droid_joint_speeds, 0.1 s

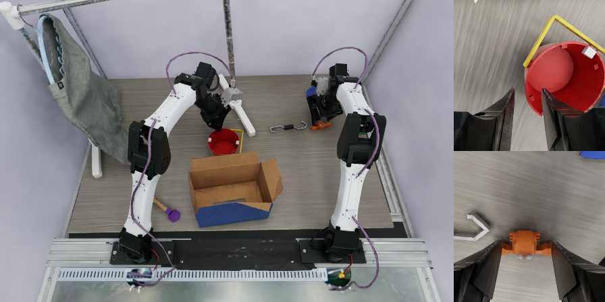R joints -6 137 118 -53 -7 -22, 506 -352 33, 32 9 -94, 29 -96 1, 60. L joints -22 132 124 -63 27 37, 435 58 105, 9 -53 -85, -91 -39 15, 30. Camera -175 17 950, 51 1 -86, -1 -100 -2

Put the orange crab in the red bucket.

[-0.01, 0.00, -0.02, 0.02, -0.01, -0.02, 0.31, 0.00, 0.12, 0.48, -0.33, 0.00, 0.00, 0.65]
